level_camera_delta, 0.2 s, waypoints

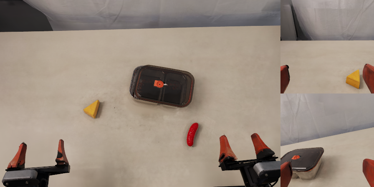R 290 651 127, -14 12 98, 97 23 11, 99. L -282 658 110, -7 14 99, 100 1 7, 99. Camera 865, 0 92 38, 100 0 0

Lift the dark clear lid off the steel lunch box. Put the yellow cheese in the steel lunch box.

R498501504494500501460 L503500504494503502481
